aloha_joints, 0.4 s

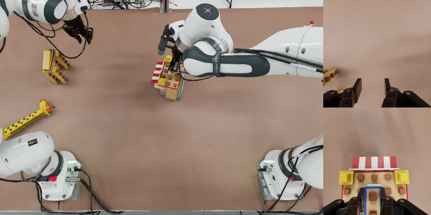R joints 38 11 11 -114 7 141 -31, 414 -14 236, 7 26 -96, 97 -25 1, 31. L joints 22 14 -36 -113 11 124 -8, 582 418 203, -1 0 -100, -19 -98 0, 44. Camera -89 23 1038, 35 1 -94, 0 -100 -1
[0.391, 0.249, -0.623, -1.975, 0.194, 2.170, -0.140, 0.49, 0.669, 0.201, 0.187, -1.991, 0.129, 2.455, -0.539, 0.34]

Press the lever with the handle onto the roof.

[0.391, 0.249, -0.623, -1.975, 0.194, 2.170, -0.140, 0.48, 0.668, 0.208, 0.187, -1.998, 0.141, 2.479, -0.548, 0.00]
